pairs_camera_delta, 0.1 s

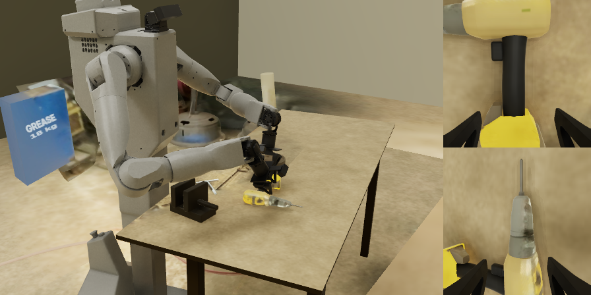R 194 152 1827, 47 70 54, -38 71 -59, 56. L 181 88 1974, -12 99 12, -89 -16 42, 67. Camera 873, 0 -94 -34

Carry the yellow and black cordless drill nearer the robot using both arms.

R: position x=+14 y=+20 z=+12 rotation rx=-4.2 ry=-0.3 rz=+1.8 grip=+1 | L: position x=+3 y=+26 z=+3 rotation rx=-0.1 ry=+0.1 rz=-0.5 grip=+1
